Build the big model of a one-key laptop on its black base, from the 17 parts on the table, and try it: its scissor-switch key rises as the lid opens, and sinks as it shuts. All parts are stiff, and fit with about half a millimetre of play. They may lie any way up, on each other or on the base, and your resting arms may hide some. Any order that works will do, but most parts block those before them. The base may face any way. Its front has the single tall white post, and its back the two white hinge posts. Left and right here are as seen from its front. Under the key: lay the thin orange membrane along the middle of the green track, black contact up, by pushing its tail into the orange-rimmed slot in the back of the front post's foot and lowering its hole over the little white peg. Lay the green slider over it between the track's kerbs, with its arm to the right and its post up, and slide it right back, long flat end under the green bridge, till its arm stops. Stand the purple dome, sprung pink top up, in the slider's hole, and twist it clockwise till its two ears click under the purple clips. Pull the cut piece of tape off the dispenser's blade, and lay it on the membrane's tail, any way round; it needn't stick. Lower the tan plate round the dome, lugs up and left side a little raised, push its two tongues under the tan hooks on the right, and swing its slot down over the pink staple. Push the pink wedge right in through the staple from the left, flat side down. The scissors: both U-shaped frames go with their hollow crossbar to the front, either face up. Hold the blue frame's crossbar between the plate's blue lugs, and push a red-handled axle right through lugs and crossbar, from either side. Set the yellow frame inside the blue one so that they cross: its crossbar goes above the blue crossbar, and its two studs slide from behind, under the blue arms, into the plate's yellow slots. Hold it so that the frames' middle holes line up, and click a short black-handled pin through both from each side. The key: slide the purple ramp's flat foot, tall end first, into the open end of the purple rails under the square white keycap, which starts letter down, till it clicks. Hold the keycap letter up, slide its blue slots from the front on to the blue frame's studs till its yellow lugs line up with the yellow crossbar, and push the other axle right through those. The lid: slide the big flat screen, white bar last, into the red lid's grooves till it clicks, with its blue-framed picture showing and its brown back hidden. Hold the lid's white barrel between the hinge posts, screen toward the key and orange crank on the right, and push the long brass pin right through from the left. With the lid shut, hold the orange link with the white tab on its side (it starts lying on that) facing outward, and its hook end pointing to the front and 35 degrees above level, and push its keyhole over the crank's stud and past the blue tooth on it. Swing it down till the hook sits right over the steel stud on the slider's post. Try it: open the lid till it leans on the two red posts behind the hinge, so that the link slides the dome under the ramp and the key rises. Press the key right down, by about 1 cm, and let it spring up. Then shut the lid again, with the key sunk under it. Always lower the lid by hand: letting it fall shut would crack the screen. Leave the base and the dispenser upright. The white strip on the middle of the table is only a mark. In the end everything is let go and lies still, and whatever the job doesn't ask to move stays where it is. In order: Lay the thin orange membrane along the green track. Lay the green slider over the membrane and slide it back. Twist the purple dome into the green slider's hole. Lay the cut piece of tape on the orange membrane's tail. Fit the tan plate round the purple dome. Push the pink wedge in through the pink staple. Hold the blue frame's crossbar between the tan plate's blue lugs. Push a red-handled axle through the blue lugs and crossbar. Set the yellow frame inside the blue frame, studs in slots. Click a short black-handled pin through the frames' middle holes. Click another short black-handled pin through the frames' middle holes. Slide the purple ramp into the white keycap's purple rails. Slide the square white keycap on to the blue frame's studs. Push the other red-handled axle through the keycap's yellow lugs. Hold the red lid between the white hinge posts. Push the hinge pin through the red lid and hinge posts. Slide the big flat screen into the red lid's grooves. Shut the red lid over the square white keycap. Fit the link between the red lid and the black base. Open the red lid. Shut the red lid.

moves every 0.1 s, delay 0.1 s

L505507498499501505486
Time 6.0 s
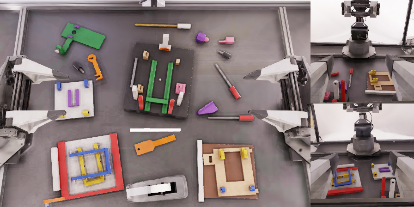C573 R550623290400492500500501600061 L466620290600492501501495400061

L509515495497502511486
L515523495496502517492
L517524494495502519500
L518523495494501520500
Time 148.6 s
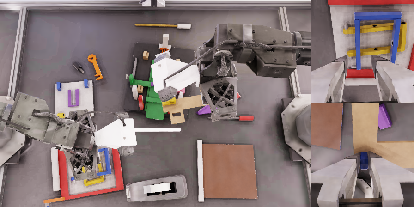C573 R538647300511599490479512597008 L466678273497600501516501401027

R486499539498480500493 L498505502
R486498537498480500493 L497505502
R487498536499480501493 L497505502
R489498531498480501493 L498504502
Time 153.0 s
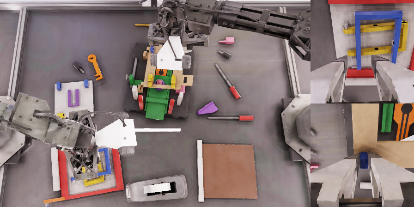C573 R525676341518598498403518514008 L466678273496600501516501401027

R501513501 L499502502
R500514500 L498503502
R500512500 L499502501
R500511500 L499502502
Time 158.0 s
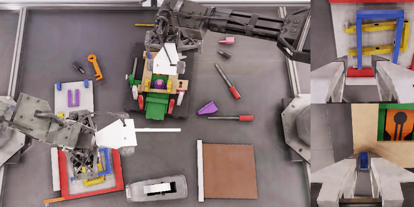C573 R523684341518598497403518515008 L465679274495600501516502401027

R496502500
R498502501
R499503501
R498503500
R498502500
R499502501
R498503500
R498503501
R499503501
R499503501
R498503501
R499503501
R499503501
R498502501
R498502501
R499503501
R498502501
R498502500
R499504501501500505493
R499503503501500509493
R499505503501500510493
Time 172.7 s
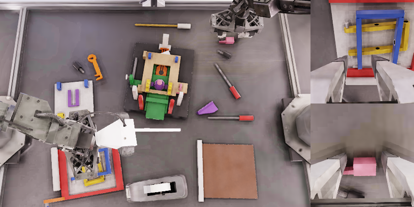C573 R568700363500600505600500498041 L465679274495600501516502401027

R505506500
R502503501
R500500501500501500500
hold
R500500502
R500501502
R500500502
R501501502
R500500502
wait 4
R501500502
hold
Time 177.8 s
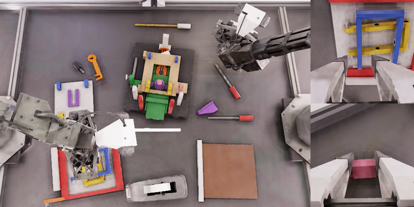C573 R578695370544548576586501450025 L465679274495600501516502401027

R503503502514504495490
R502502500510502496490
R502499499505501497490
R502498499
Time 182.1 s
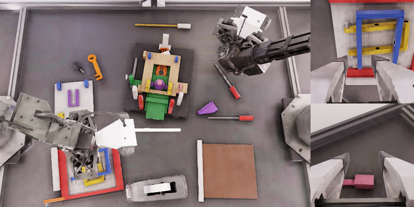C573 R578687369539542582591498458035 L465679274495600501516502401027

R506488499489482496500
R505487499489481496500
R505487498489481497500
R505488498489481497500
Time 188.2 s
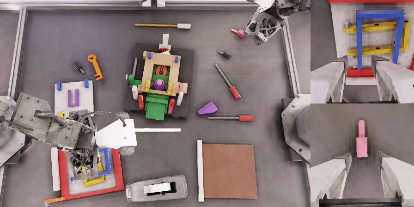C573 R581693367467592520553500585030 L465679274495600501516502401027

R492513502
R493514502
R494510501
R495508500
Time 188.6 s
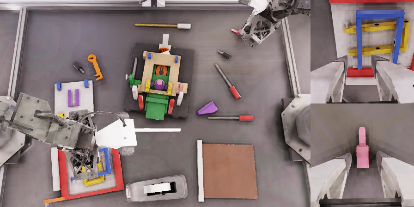C573 R579697368467592520553500585030 L465679274495600501516502401027

R495508500
R495508500
R495508500
R496505500
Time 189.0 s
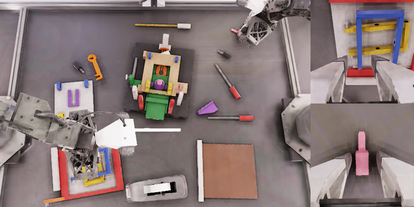C573 R578700369467592520553500584030 L465679274495600501516502401027

R497503499
R498501498
R500500498
R501500497
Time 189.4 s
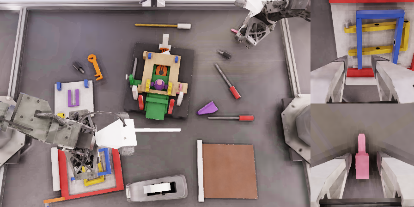C573 R578700369467592521553500585030 L465679274495600501516502401027

R501500497
R502500497
R501500497
R501500497
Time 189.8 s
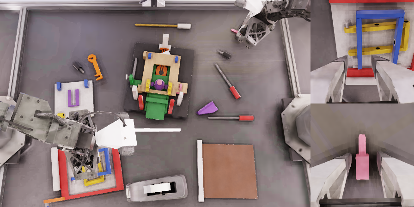C573 R578700369467592521553500585030 L465679274495600501516502401027

R502501497
R501500497
R501500497
R502500497
R502500498
R502500497
R501500497
R501500497
R501500496
R502500496499500499476
R501500497500500499476
R501500498500500499488
R501500497500500499493
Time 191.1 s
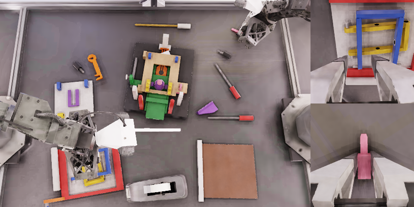C573 R578700369468592521553500585013 L465679274495600501516502401027

R501500497499500500493
R500500497499499500493
R501500497
R501500498
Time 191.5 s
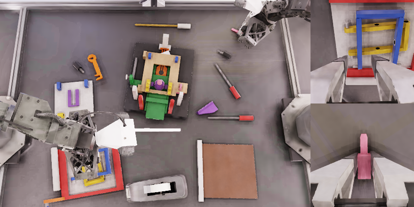C573 R578700369468592520553500585013 L465679274495600501516502401027

R501500498
R501500498
R501500498
R501500498
R501500498
hold
R501500498
R501500498
hold
hold
R501500498
R501500498
R501500498
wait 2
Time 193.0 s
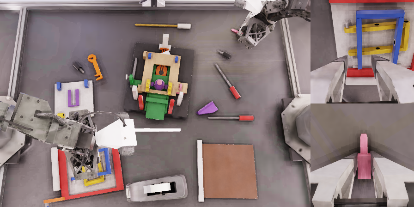C573 R578700368468593520552500585013 L465679274495600501516502401027

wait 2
R500491499
R498482499
R492475490500498500490
R483472482501495500490
R475480473501492500490
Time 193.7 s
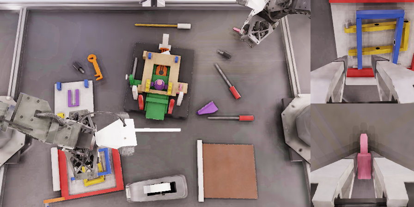C573 R577693365468593519552501586013 L465679274495600501516502401027

R472489467501491500490
R473496464500492500490
R473498464500492500490
R474499464500492500490
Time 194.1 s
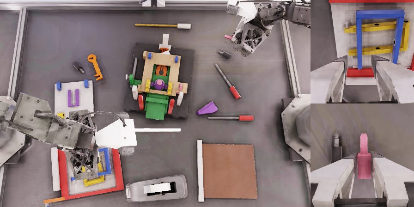C573 R567690354466593516543500590013 L465679274495600501516502401027

R474498465500492500490
R483499476500495501490
R483499476500495500490
R481500472500495500490
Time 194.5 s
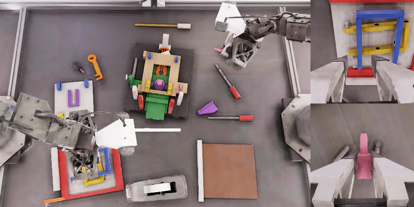C573 R560689345465592514537500593013 L465679274495600501516502401027

R474498466500493500490
R482500475500494500490
R482499476501494500490
R480498475501494501490
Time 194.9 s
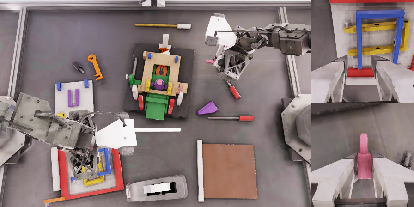C573 R553689336464593511530500595013 L465679274495600501516502401027

R473497467500492501490
R480497477500494501490
R481496481501495501490
R482497483501496501490
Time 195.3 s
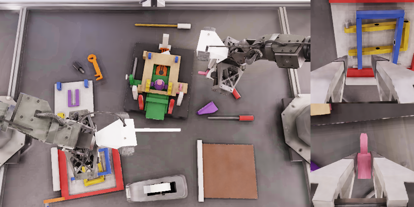C573 R547688327463593509524500597013 L465679274495600501516502401027

R480496481500495501490
R481497483500495501490
R484498487500497500490
R489499491
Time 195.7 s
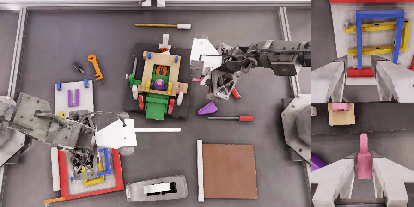C573 R542687321463593507519500598013 L465679274495600501516502401027

R490499492500498501490
R490499494
R489499494
R489499492501498501490
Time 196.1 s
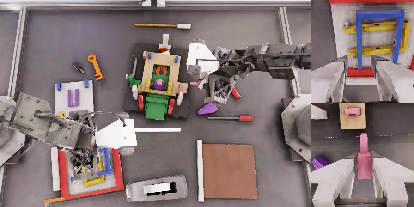C573 R540687319463593506517500598013 L465679274495600501516502401027

R489498492
R490498494
R493499497
R495499500
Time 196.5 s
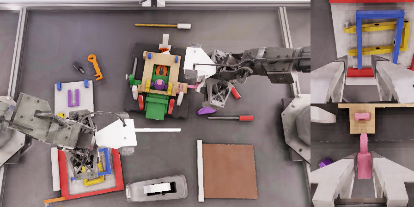C573 R539687317463593506516499599013 L465679274495600501516502401027

R495499500
R495500500
R495500500
R495500500
R495499500
R495499500
R496499500
R496500500
R497500500
R496499500
R496499500
R497499500
R496499500
R497500500
R497500500
R497500500
R496499500
R493501499499500501490 L499510501501499500494
R492503497 L498519502502500499494
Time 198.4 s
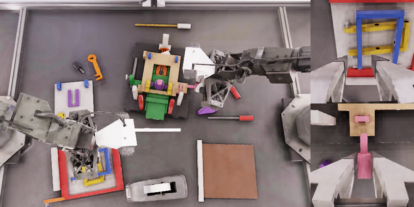C573 R538687317462592506516500599013 L465679274496600501516502401025

R493505497 L497529502
R494504499 L497531501
R495503500 L497525500501500499500
R495502500 L497522500
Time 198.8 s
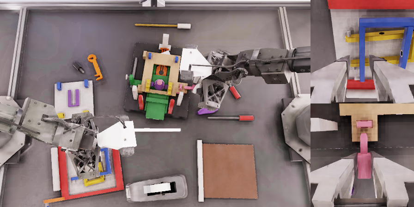C573 R536689317462592506516501599013 L465688275497600503517504401021

R496502500 L497519500
R496501499 L497516499
R496501499 L497514500
R497499499 L497513500
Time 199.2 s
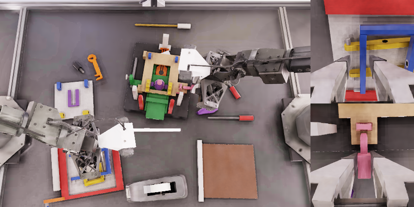C573 R536689317462592506516501599013 L465693275498600503517504401021

R497499499 L497511500
R497499499 L497509500
R499500500501499499490 L498506500
R502500499 L498504500
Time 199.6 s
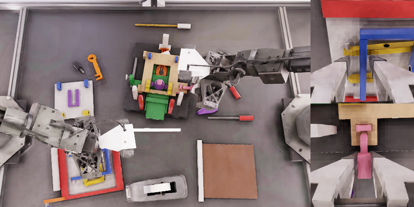C573 R536689317462593506516500599013 L465696275498600503516504401021

R502500499 L499502499
L500499498499500500500
L499500498
L500499497
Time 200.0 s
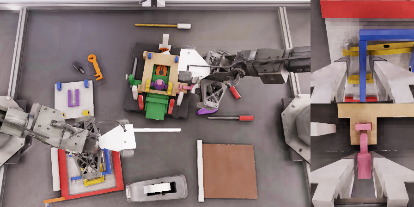C573 R536689317463593506516500599013 L465696275498600503517503401021

hold
hold
R497500499 L503498498500501499479
R493500498 L505497497500502499479
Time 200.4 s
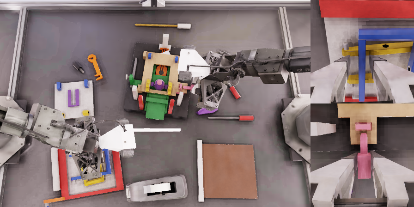C573 R536689317463593506516500599013 L465696275498600503517503402009

R491500499 L504497497500502499491
R491500500 L503498498500501499493
R491500501 L503498498500501499493
R491500501 L504498498500501499493
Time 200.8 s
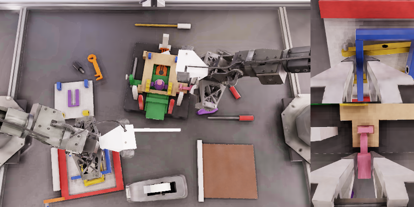C573 R535689317464593506516500599013 L465696275498600503517503401008

R491500501 L502499499
R490499501 L499501500500500500493
R492499502
R494500502
R494500503
R493500502
R494501502
R494501502
R494501502
R493500502
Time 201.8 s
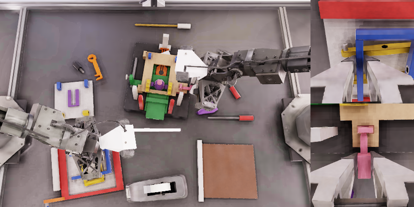C573 R535689317465593506516500599013 L465696275498600503516503401008

R494501502
R494500502
R494501502
R494501502
R493500502
R494500502
R494500502
R494501502
R496501503500501503490
R498502504500501503490
R500501504501501504490
R501500504501501503490
R498499504
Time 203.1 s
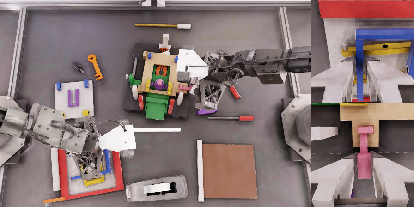C573 R535689317462592506516500599013 L465696275498600503516503401008

R495498506
R495498505
R494499504
R492500503
R490500503
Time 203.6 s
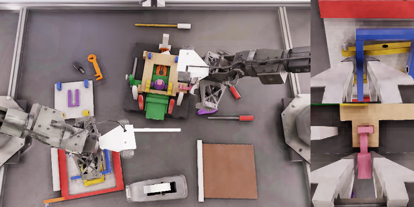C573 R535689317463593506515500599013 L465696275498600503516503401008

R489501503
R488499503
R488499503
R490499504
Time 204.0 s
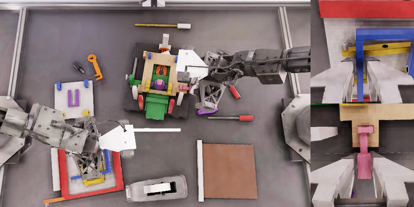C573 R535689317464593506516500599013 L465696275498600503516503401008

R492499504
R491498505501500503490
R491498505501501503490
R491498504501501503490
R492499504
R492499504
R491499504
R491499504
R491499504
R492499504
R491499504
R491499504
R491499504
R492500504
R491499504
R491499504
R491499503
R491499504
R490498505501501503490
R490498507501501503490
R494499506500501502490
R496498505
